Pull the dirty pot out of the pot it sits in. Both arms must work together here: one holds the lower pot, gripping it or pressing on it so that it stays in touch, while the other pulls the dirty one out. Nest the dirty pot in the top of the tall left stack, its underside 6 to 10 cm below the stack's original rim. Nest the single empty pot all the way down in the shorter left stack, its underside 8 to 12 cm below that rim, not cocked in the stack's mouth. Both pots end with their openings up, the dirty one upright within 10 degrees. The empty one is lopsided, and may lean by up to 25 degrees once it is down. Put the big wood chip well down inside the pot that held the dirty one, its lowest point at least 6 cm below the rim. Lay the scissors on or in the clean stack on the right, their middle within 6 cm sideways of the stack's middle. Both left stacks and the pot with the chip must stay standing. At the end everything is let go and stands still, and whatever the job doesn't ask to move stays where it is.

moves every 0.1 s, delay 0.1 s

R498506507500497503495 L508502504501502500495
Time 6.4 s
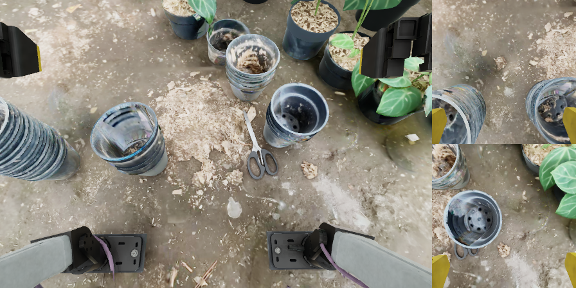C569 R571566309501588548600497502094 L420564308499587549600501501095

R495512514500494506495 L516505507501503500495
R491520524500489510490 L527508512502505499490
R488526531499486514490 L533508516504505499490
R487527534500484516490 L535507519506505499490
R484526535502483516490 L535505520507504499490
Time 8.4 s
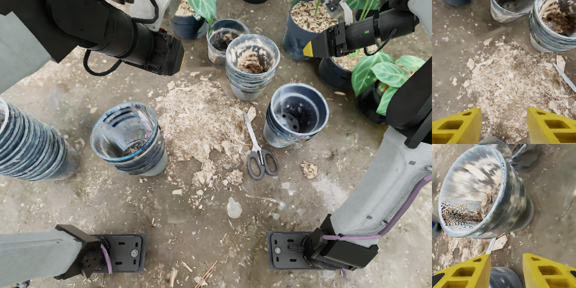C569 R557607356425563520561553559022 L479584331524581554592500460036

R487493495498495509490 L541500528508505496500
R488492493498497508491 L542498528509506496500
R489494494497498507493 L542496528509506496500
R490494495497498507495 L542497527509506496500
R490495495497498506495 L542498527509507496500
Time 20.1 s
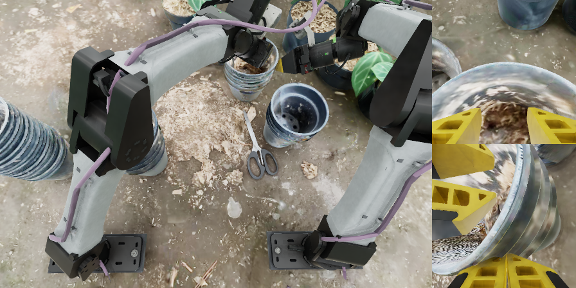C569 R542619354419557516553558562000 L529615366542572556579502439037

R500504499 L504512502
R500504499 L504509501
R500504500 L503508501
R500504500 L503509500
R500503500 L503509500
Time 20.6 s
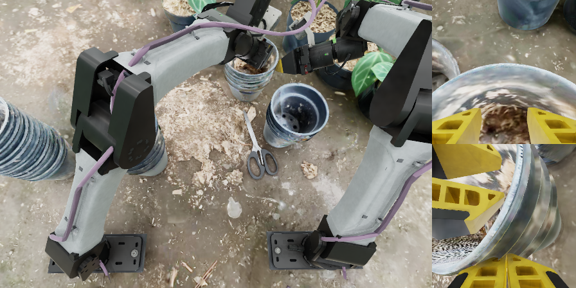C569 R542619354419557516553558562000 L530616367542571557579502439037

R500503500 L503509500
R500503500 L502509499499498500540
R501503500 L500507499499498500540
R501503500 L499504500500499500539
L501505497499500500534
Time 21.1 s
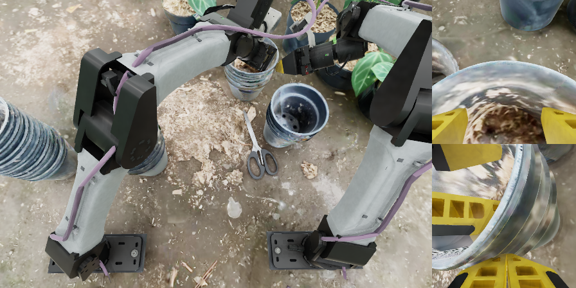C569 R542620354419557516553558561000 L530617368541570558580502440060

L501505497498500500534
L500505497498500501534
L500505497498500501534
L500504497498500501534
L500504497498500501534
L500504497498501501534
L500504497498501501534
L500504497498501501534
L500504497499501501534
L500504497499501501534
L500504497499501501534
L500504498499501501534
L500504498499501501534
L500504498499501501534
L500503498499501500534
L500504498499501500534
L500503498499500500534
R498499501 L500503498499500500534
R496499501 L500503498499500500534
R495499502 L500503498499501500534
R493499502 L500503498499500500534
R493499501 L499499498499500500534
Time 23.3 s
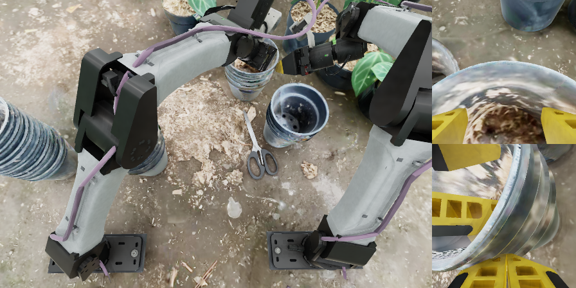C569 R542620355419557516553558562000 L530617368541570559581502441060

R494499501 L498495499499500500534
R494498500 L496488499500500500534
R494496500 L495481499500500499534
R494495500 L494471499501500499534
R493494500 L492462499502500498534
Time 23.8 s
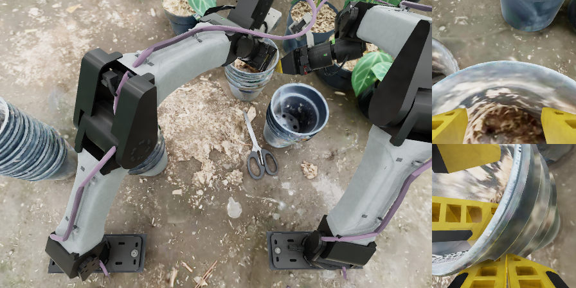C569 R542620355419557516553558561000 L530617367541570558581502441060

R493493501 L491449499503500497534
R493493501 L490436500505500496534
R493492501 L489424501507500495534
R494492501 L491425503509499494534
R496492501 L494426507511499493534
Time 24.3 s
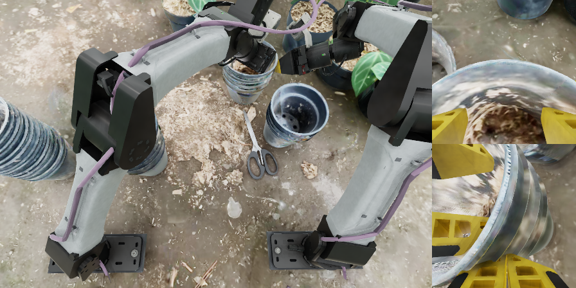C569 R540620355419557515553559561000 L528617363539577551579500439060

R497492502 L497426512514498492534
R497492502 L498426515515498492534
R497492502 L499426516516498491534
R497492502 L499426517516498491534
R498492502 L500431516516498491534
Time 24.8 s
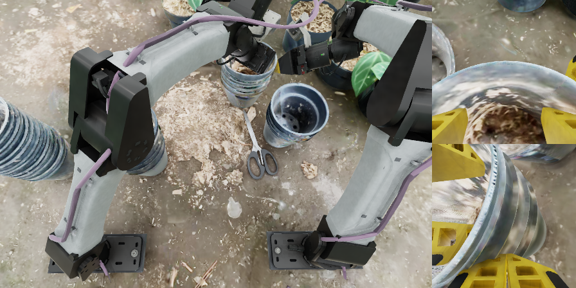C569 R540620354419557515553560560000 L528613362540576551579499438060

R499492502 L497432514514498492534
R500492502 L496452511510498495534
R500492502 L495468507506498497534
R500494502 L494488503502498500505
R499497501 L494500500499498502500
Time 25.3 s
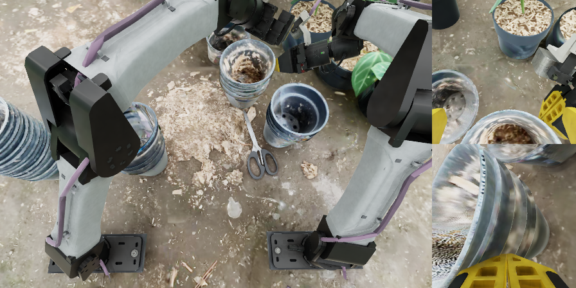C569 R539619355419557515553559561000 L529589365547563562579500439094

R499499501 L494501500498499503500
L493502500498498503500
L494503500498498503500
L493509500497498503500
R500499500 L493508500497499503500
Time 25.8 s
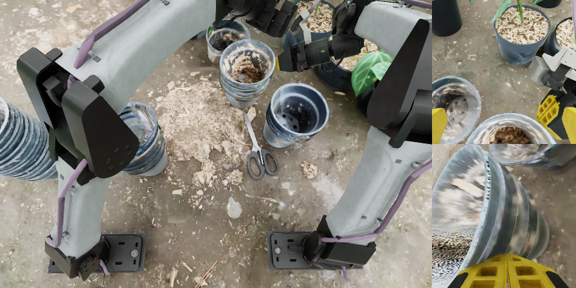C569 R539618355419557516553558561000 L528584365548561563579501439094

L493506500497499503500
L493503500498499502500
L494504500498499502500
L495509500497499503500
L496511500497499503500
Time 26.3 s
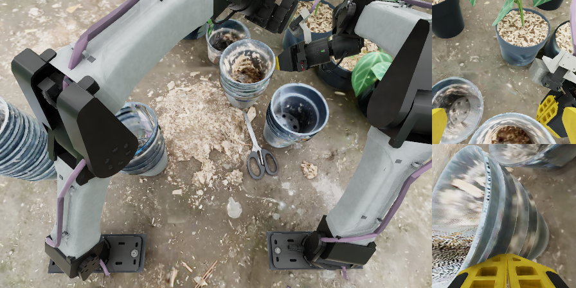C569 R539618355419557516553558562000 L528581365548561563579501439094

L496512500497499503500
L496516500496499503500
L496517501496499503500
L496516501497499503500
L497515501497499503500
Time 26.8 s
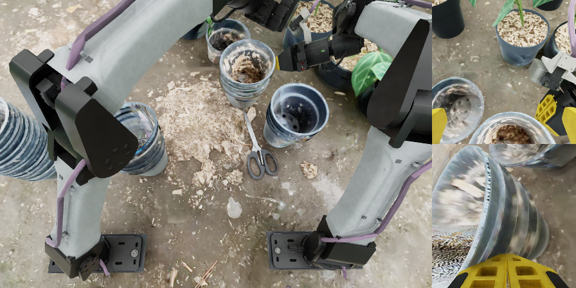C569 R539618355419557516553558562000 L527580365548561563579501439094

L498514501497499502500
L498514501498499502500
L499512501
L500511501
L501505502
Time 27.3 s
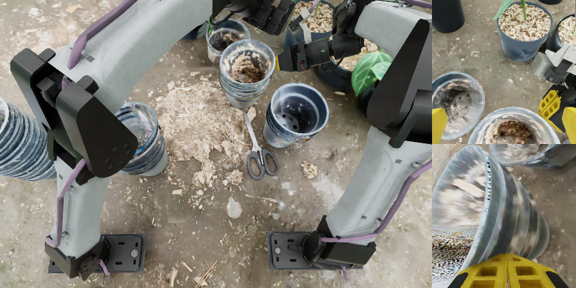C569 R539618355419557516553558561000 L526583365546564562580501440094

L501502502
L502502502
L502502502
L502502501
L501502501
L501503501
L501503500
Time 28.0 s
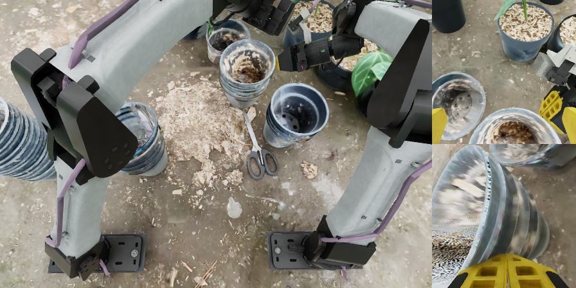C569 R539618355419557516553558561000 L526583365546563563580502440094

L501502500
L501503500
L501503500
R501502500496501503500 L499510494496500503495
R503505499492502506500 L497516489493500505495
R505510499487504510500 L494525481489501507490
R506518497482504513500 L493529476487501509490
